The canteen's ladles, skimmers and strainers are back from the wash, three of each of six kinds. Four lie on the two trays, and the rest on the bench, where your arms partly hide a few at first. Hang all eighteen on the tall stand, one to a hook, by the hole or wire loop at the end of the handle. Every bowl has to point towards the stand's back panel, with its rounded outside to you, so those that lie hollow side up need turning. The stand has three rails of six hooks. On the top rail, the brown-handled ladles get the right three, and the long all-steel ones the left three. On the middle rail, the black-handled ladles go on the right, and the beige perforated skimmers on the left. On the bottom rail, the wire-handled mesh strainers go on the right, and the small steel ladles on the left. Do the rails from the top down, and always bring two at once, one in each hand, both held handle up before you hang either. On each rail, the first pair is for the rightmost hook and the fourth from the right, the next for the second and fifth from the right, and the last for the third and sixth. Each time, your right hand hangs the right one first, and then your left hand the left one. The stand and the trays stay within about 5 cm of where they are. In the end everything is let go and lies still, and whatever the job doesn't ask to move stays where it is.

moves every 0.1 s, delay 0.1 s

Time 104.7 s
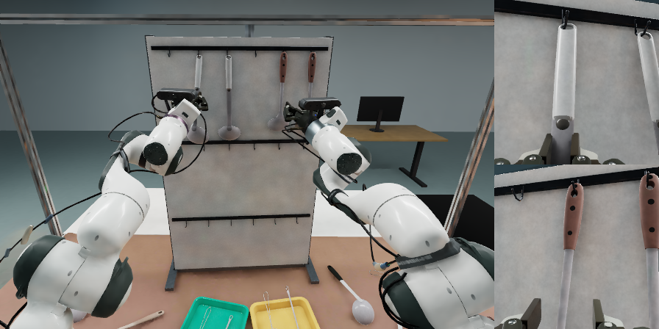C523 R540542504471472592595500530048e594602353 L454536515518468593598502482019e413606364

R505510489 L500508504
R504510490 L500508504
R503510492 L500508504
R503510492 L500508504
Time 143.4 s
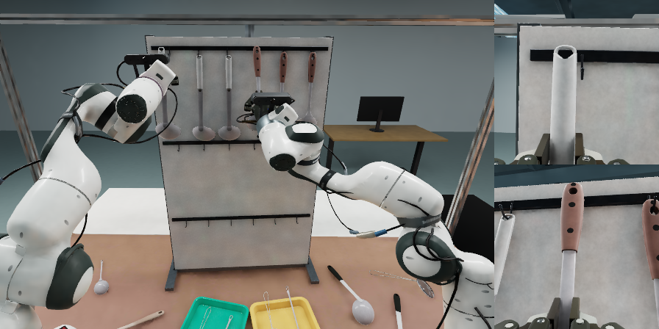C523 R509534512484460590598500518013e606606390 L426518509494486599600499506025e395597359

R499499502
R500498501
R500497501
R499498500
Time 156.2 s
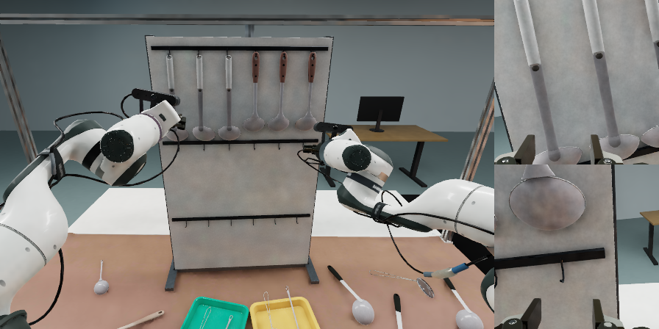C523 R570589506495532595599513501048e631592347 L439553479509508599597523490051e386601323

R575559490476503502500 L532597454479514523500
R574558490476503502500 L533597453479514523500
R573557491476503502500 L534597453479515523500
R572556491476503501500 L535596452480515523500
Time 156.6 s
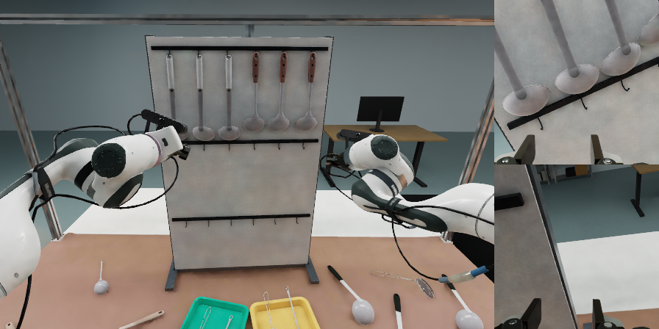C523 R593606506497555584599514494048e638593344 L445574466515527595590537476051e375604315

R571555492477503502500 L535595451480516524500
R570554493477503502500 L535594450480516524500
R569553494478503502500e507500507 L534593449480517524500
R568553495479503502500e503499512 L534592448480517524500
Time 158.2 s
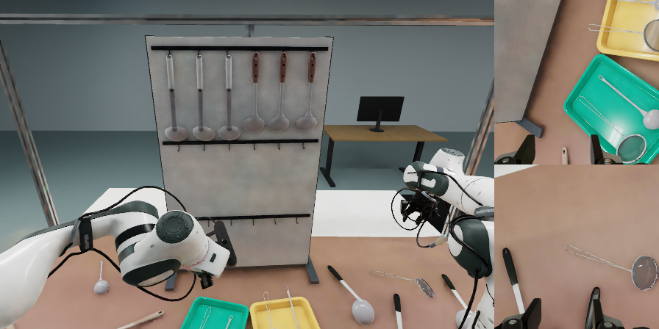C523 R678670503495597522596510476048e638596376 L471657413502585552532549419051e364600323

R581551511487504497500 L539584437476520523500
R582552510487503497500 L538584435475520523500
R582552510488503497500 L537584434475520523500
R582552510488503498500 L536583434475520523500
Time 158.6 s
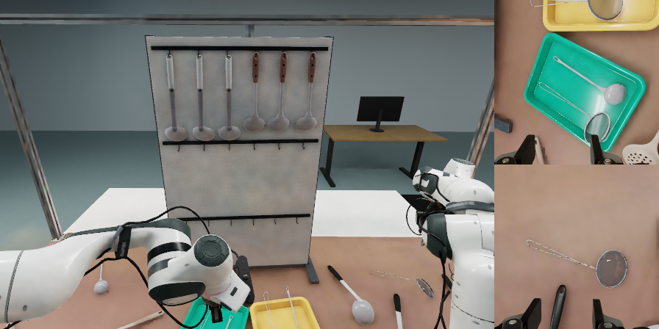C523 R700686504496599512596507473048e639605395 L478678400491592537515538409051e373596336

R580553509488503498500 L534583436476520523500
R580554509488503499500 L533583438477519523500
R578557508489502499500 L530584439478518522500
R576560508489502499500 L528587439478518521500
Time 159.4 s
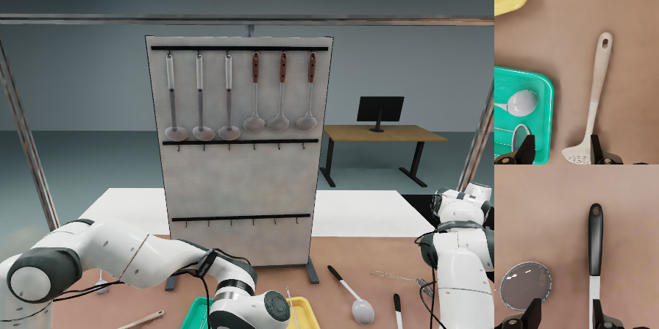C523 R739721504496600494595502469048e661638419 L488721378465593511488507401051e403603376

R521549500497501499500 L494558471492511508500
R514526501 L498537474495510504500
R511506503 L501520475496510502500
R510495504 L503511475498510501500
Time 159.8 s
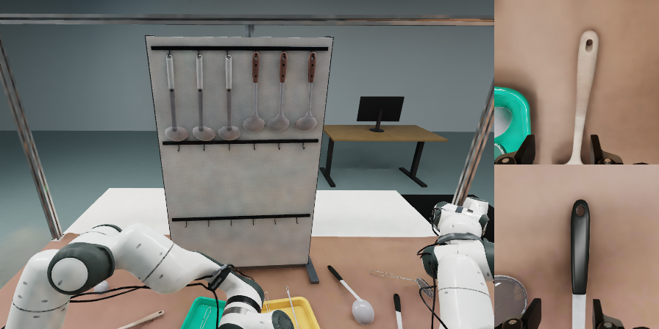C523 R741735504495599490595502470048e667649422 L485733377460591506487501401051e410609383

R510494502 L503509476498510501500
R509497499 L503510476498510501500
R506501497 L502510478498509501500
R503503498 L500510484498506501500
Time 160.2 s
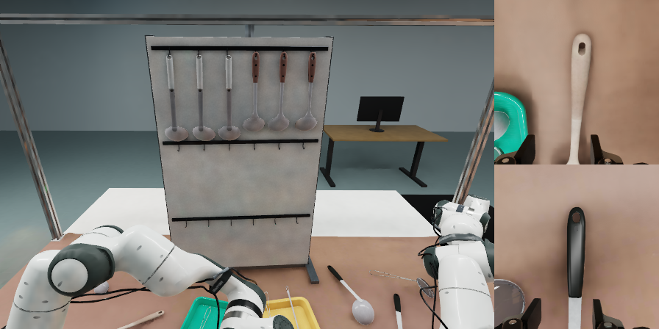C523 R744732505496600492595501470048e667649422 L486733373461591509482502402051e411610383

R500504499 L499508492497504501500
R498504500 L499506499
R498503501 L499503503
R499502501 L500500503
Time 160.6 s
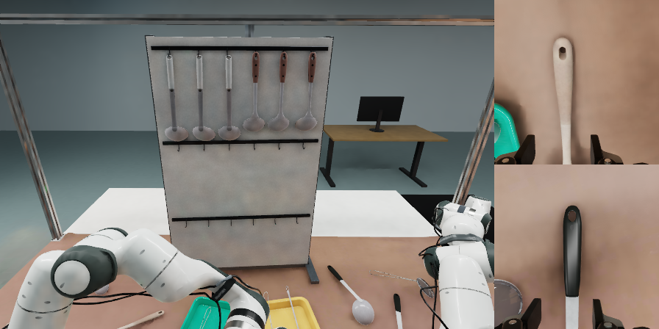C523 R744733504496600492595501469048e668649422 L486735370460591509478500402051e412611383

L500498502
L501497500
L501497499
L500498499
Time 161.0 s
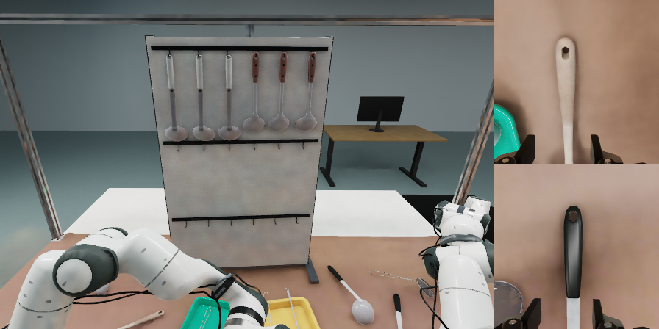C523 R744734505496600492595501468048e668650422 L486735371460591508478499402051e412611384

hold
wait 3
R500514497 L494513502
R499529496 L489526503
R499531496 L488529503
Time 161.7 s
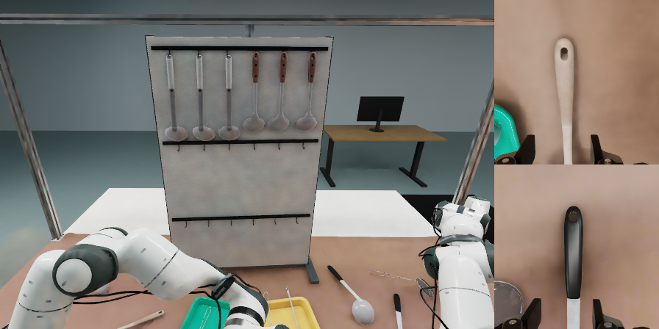C523 R744735505497600491595500469048e668651422 L486736371460591508478499403051e412611384

R498539494 L484538503501498500500
R497539494500499500500 L484541503
R497534494 L485538503
R496529494 L486535502
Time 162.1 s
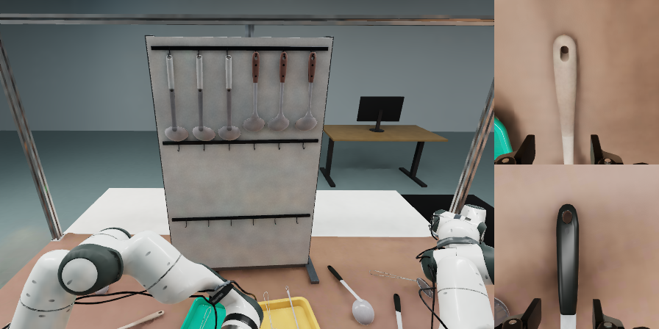C523 R744747504498600490595499468048e667654423 L482746372461592508478500402051e413613386

R496524495 L489530501
R496520495 L491526501
R496513496 L493519500
R496511497 L494516500
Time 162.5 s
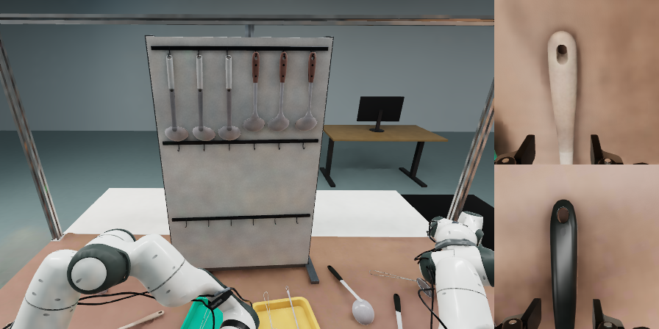C523 R744754503498599490595499468048e667656424 L479753373460591508479499402051e415615388

R496510497 L494515500
R496510498 L494515500
R497511497 L494515500
R497511497 L494516500
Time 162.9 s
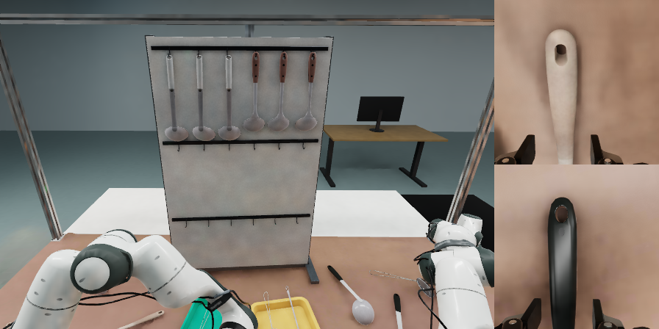C523 R744756502498599490595498468048e667657424 L478755373460592508479499402051e415616389

R497512497 L494516500
R497510498501498502500 L494514499
R496507498501498502500 L495511499
R497504499502498502500 L497509499
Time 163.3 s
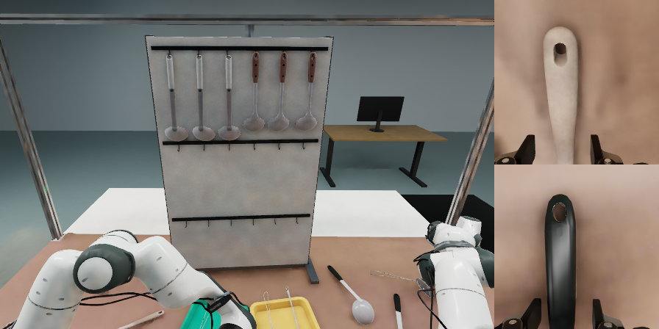C523 R744759502498599489595498468048e667657424 L477757374460592507479499402051e416617390

R498501500502498502500 L498507499
R498501500502498502500 L498507499
R498501499502498502500 L498507499
R498501499 L498506499
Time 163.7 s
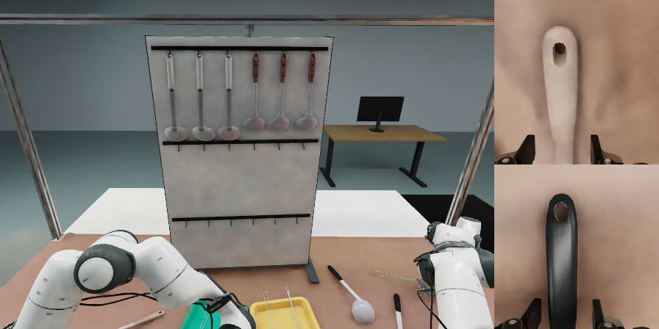C523 R743759502498599490595499469048e667658424 L477758374461592508479499402051e416617390

R498500498 L498504499
R498499498 L499502499
R498497498
R498496499
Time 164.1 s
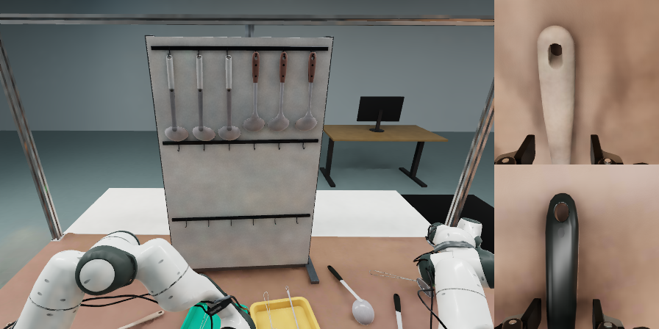C523 R744760502497600491595500470048e667657424 L476759373460591508479500402051e417617389

R498496499
R498496500
R499498499
hold
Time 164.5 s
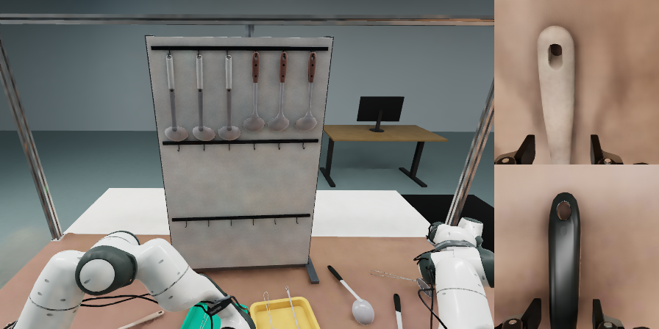C523 R743759502496600491595501470048e667656424 L476759373460591508480500402051e417617389

hold
hold
hold
hold
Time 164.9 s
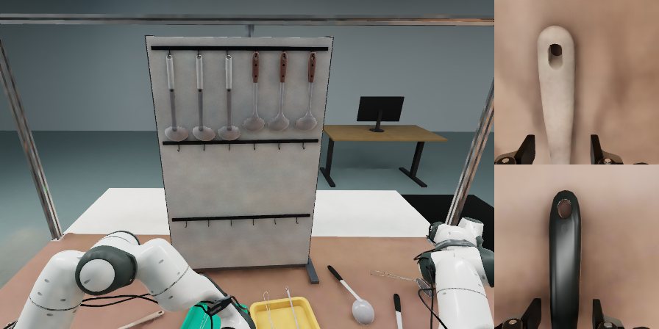C523 R743759501496600491595501470048e667656424 L476759373460591508480500402051e417617389

hold
R501500501499500499460 L500499501500500500460
R501500501499500499460 L500499501500500500460
R501500501499500499460 L500499501500500500460
R501500501499500499467 L500499501500500500465
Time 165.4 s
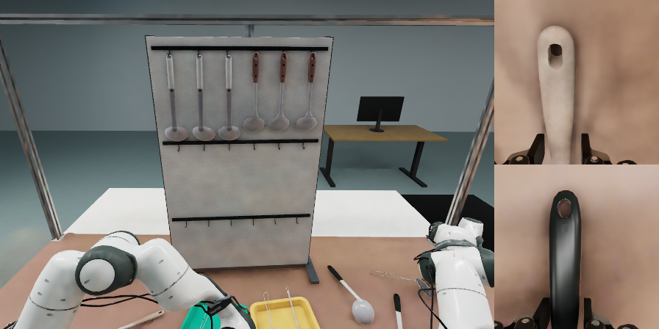C523 R743759502496600491595501470024e667656424 L476759373460591508480500402020e417617389

R501500501499500499476 L500499501500500500480
R501500501499500499476 L500499501500500500480
R501500500499500499476 L500499501500500500480
hold
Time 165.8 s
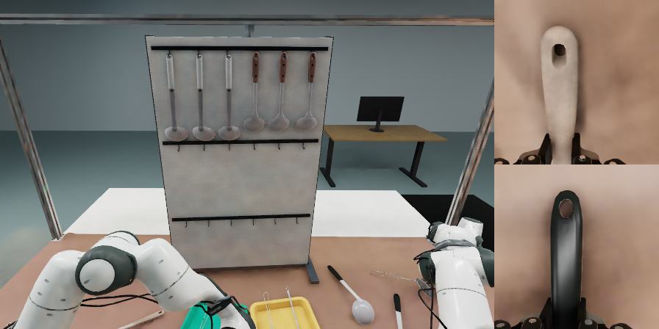C523 R742759502496600491595501470024e667656424 L476759373460591508480500402020e417617389

R502500500
R503500499
R503500499
R503489499 L501488500
R502478499 L501476500
R501467499 L500464500
R498459497 L498455500
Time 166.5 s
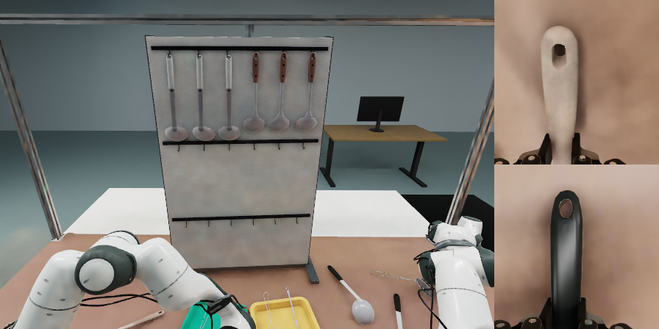C523 R744756503498600491595499470024e667655424 L478757374462592509480501402020e415616389

R496454496 L495449499
R494453495 L492448498
R494465495 L491461497499500503490
R493478495 L490474497499500503490
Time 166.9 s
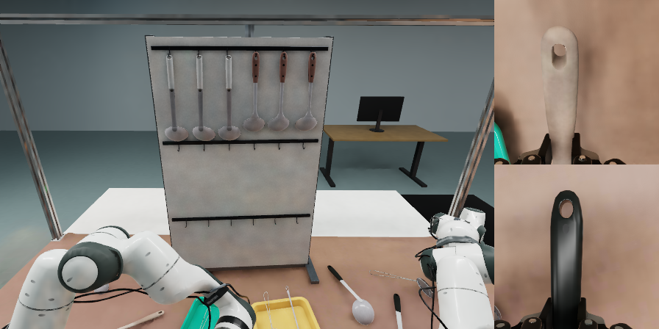C523 R745744503499600491595499470024e666652423 L479745375463592510480502402020e411611386

R494490494 L489486495498500503490
R494496494 L489492494497500503490
R494497494 L489494493497500503490
R494497494 L490494493497499503490
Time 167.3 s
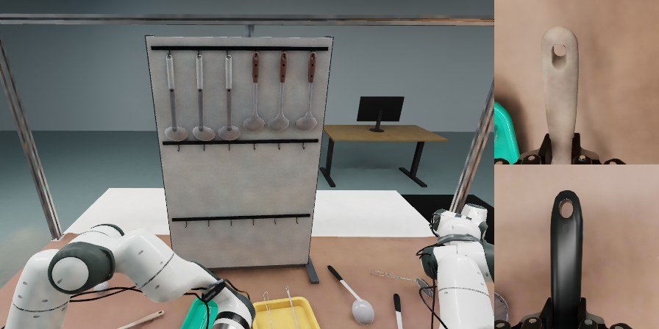C523 R744742503498600491595499470024e666650422 L478743375462592510479502402020e409609384

R495497495 L492493495498500503490
R495497496 L494493498
R496497497 L497495500
R497497497 L499497501
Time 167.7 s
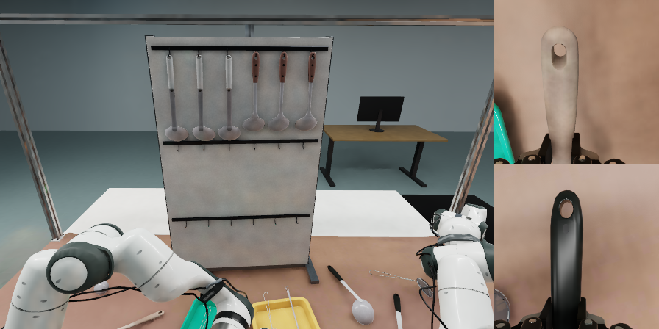C523 R744742502498599490595499470024e666649422 L476742373460591508479499402020e409609384

R498498498
hold
hold
hold
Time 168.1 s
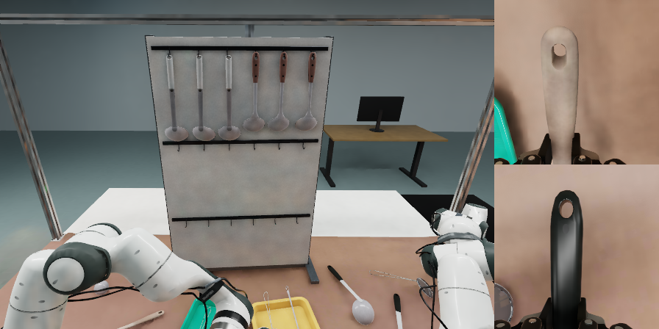C523 R743741501497599490595500469024e666648422 L476741374460591508479500402020e408608383

R500501502
R501501502
R501501502
R501501502
R501501502
R502501502
R502500501
R502500501
R502500501
R502500501
R502500501
R499485501 L502488502500499499490
R496470501502500500490 L503475504501498499490
R480455500503499500490 L509462515504495497490
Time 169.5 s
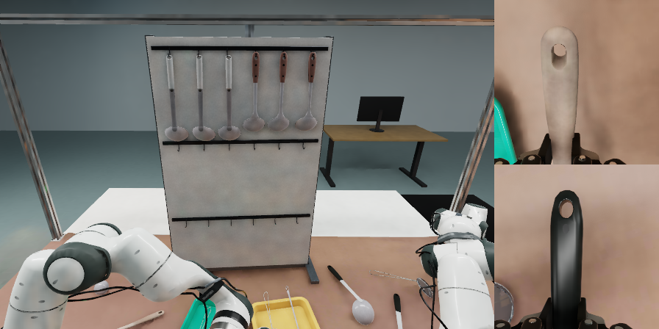C523 R743740502498600491595499470024e664645422 L476741373460591507480499402020e407607382

R465445498504499500490 L514452527508492495490
R452449494504499501490 L516455533511491494490
R446458490504499501490 L515462534512490493490
R447467487504500501490 L514471532511488494490
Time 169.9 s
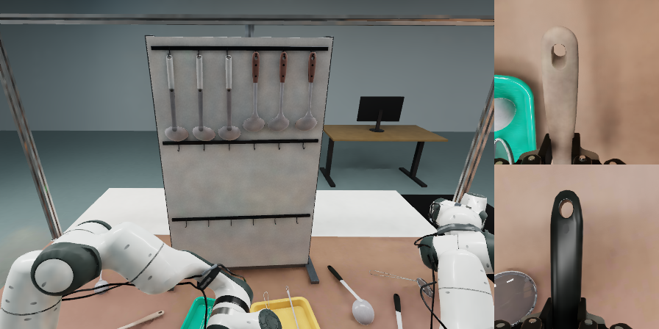C523 R734724505498600496596500472024e658635419 L481730382464593511487506401020e404604380

R461481485 L509481524509490495490
R464483485503502500490 L510484525509490495490
R465482486503502500490 L511484528510490495490
R462477488504502500490 L514481533511489494490
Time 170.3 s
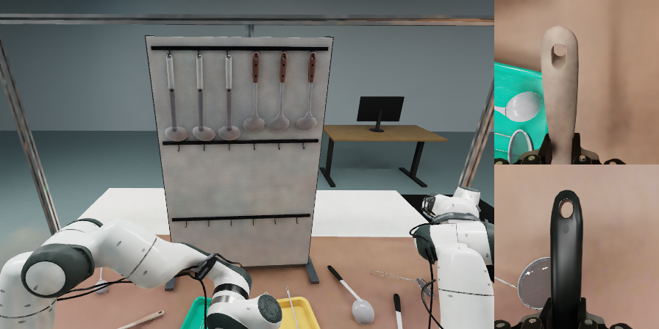C523 R723718503498600499597502474024e650623413 L484725388467594513498513401020e402603378

R467480489503502500490 L512483530510492495490
R465477490504502500490 L512481532511492494490
R464476490504502500490 L512480534512491494490
R461474490505502499490 L513477538514490493490
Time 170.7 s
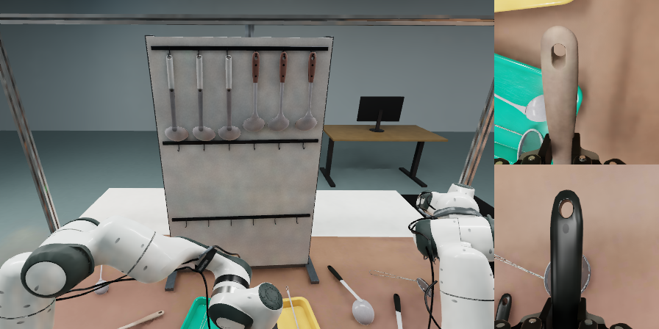C523 R713712503498600502597502475024e644615408 L487722395470594515508518402020e401602378

R469478490504503500490 L511480532512492494490
R467477490504502500490 L511479532512492494490
R466476490504502500490 L512478534512492494490
R463474491505502500490 L513476538513490493490
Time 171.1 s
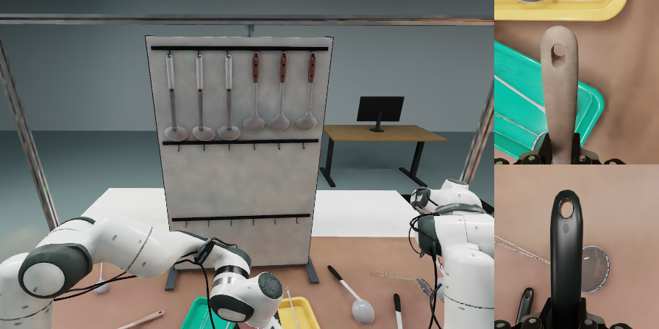C523 R703706502499600506597502476024e640608400 L490717402474594520517525405020e400602377

R469478492504502500490 L511480532511492494490
R467477492505502500490 L510479532512492494490
R467476491505502500490 L509477534512491493490
R463474492506502500490 L510474537513490492490
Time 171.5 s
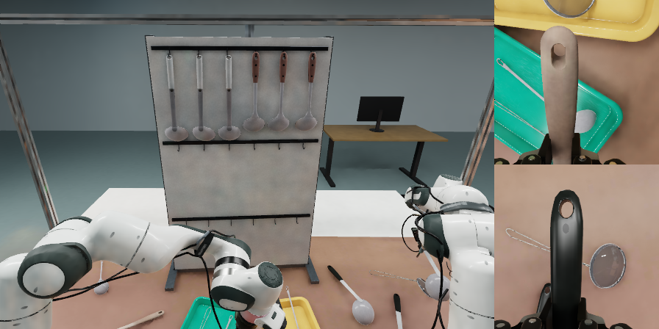C523 R693699502500600509597502477024e637603393 L493712410477594524527530408020e399601377

R470478492505503501490 L508477531511492494490
R461472492507502501490 L509472538513491492490
R453466491508502500490 L511466544515488490490
R442460491511501500490 L511459552517485488490
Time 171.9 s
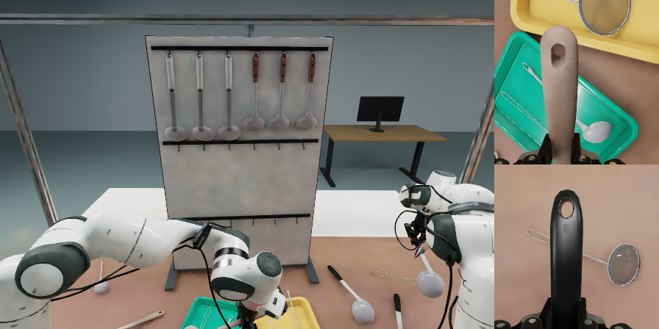C523 R682692501502599514597502477024e636598383 L495705419480593530537535414020e398601376

R432455491512500501490 L511453556517484487490
R429453490514499502490 L510450557517484486490
R430453488514499502490 L508449556517484486490
R433454488515499502490 L506449554517484486490
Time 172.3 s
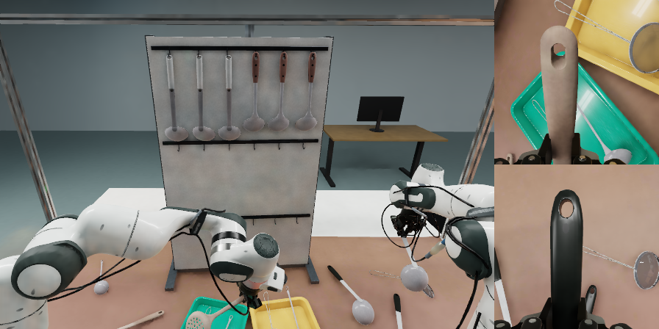C523 R662679501503597526598502480024e638594368 L497692434485591539555540427020e396600375

R434456489515499502490 L505448553517484486490
R435457490516499502490 L503447552517485486490
R436457491517499501490 L502445551517485485490
R436457491517499501490 L499444550517485485490
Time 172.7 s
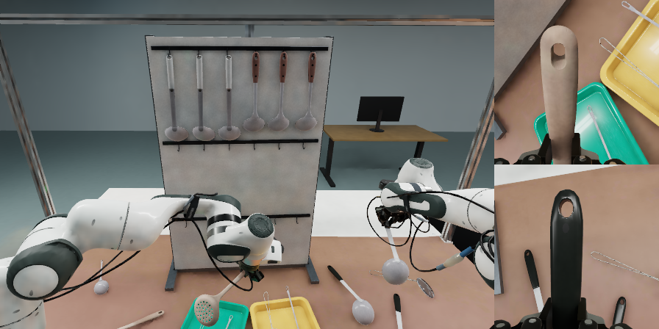C523 R642665500503591541599504484024e640593354 L497678448489587548571541442020e394599374

R436457491518499501490 L497443549517485485490
R437457491518499501490 L495442548516485485490
R438457492519498501490 L494441547516485485490
R439458493519498501490 L492440545516485485490
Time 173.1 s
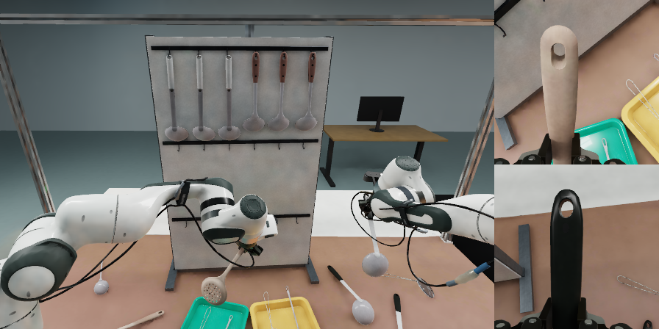C523 R621652499503582557599504489024e640593345 L495662460492582557584536460020e391598373

R441457494520498501490e490503474 L490440544516485485490
R442457494521498501490e486502477 L488440543516486484490
R444457495521498501490 L487440542516486484490
R445457496521498501490 L484439540516486484490
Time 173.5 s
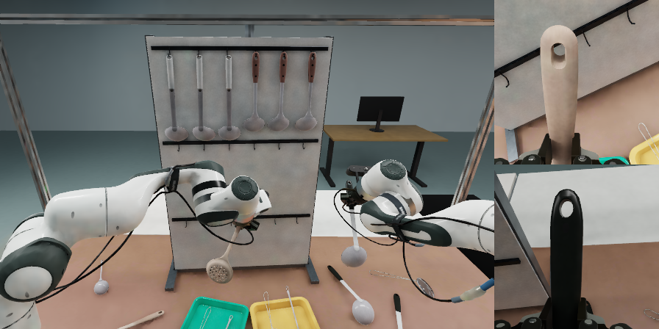C523 R599639498500568573600504496024e637593339 L491645472495575566593527477020e389597371

R446457496521498501490 L483439538516487485490
R447455498522499501490 L481438537516487485490
R447455499522499501490 L480438536516487485490
R447453505521499501490 L480441540515488486490
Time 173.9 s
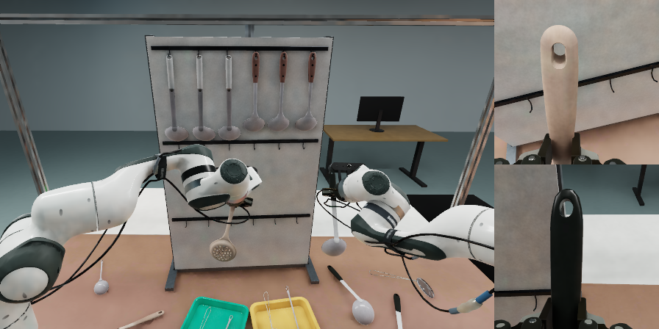C523 R580627496498550587600502502024e631594335 L485628481495568573599515493020e387596370

R446450511521498501490 L480445544514489486490
R454453522519499501490 L485457547512491489490
R463459529515499502490 L490468546510494491490
R471467535511499503490 L496478542508496494490
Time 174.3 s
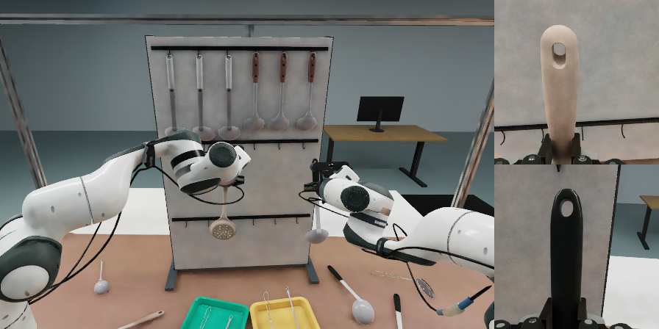C523 R563616496496531595600497505024e622595335 L477614491494561579600505504020e385596370

R481474533507499504490 L504487535506497495490
R487480536505499505490 L508493534505498496490
R492483535503500506490 L510496533504499497490
R494485534502500506490 L509497532504500498490
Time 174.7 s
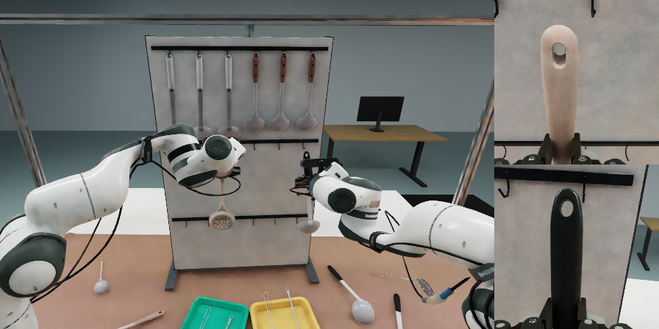C523 R558612502496525597600495506024e617594340 L476611498494560580600502507020e386596373

R495486532501500506490 L508497530504500498490
R497487530501500505490 L508496528504500498490
R498487527501501505490 L508496526504500499490
R500487526501501505490 L508495524504501499490
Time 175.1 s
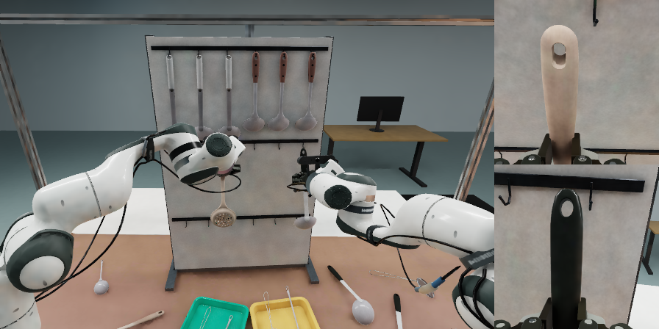C523 R556612507494524597600495507024e617594346 L475611502494560580600500508020e387597376

R500487525501501505490 L508496524504501500490
R501487524501502505490 L507496524504501500490
R502488522501502505490 L507496522504501500490
R504489519501503505490 L508497519504501500490
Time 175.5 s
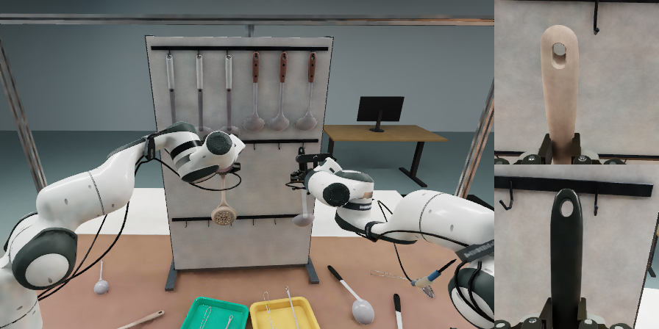C523 R554611509493523597600495508024e618593349 L475610504494560580600499508020e388598378

R505490517501503505490 L508497517504501500490
R506490516501503505490 L508497515504501501490
R506490515501503505490 L508497515504501501490
R506489515500503505490 L508497514504501501490
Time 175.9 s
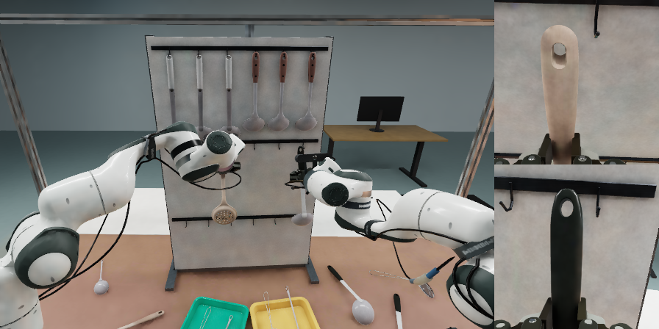C523 R555611510493523597600496508024e618593351 L475610506494559580600500508020e389599379

R504491513500502504490 L508499512503501500490
R502495510500501503490 L508500508
R500499505 L505500504
L503499500
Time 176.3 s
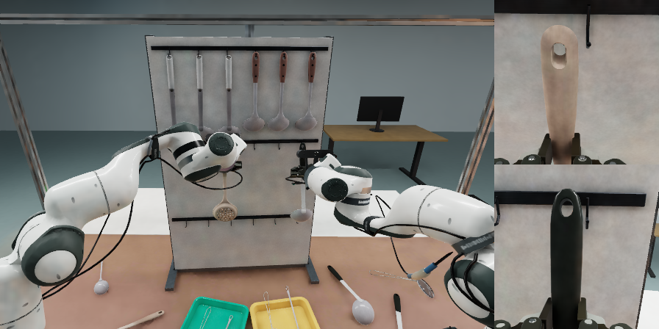C523 R556608514494522597600500506024e618593353 L477610509494557582600500507020e390599381

L500498498
R500499497 L498498497
R501499497 L497499498
R501499497 L497500498
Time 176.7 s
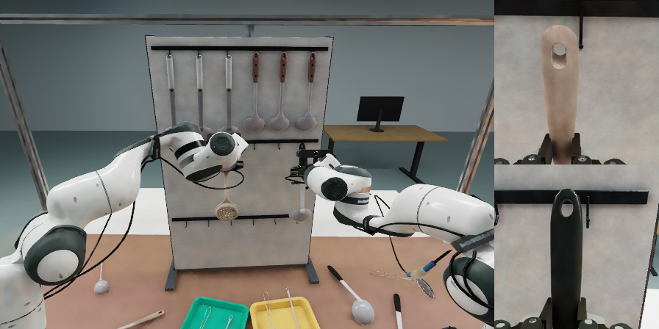C523 R555609514494523597600500506024e619593354 L478609509495557582600499507020e390600382

R502499497 L497500498
R502499497 L497500498
R502499497 L497500498
R502499497 L497501498
R502499497 L497501498
R502499497 L497501498
R502499497 L497501498
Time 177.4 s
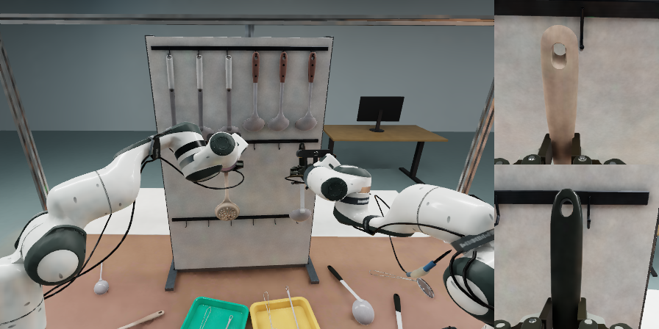C523 R555608514494522597600500506024e619593354 L478609509495557582600499507020e390600382

R502500498 L497501498
R502502498 L497501498
R502503499 L497500497
R502503499 L498500498
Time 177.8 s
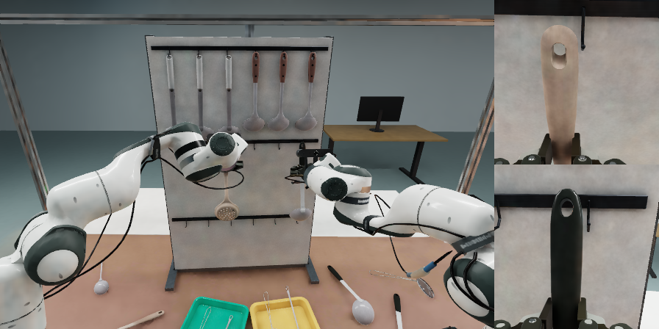C523 R555608514494522597600500506024e619593354 L478610509495557582600499507020e390600381

R502502499 L498500498
hold
hold
hold
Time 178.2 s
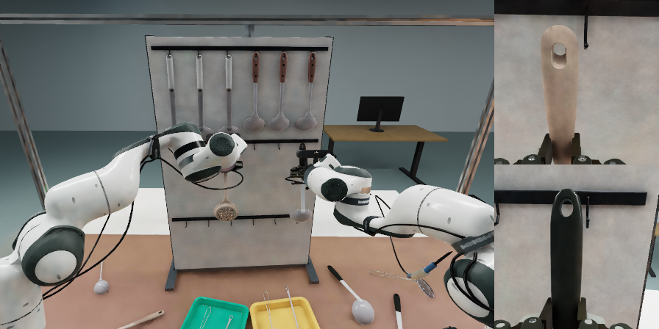C523 R556608514495522597600499506024e618593353 L477610508494557582600500507020e390599381

hold
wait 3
R502502503
R506503506499500500490
R509504509
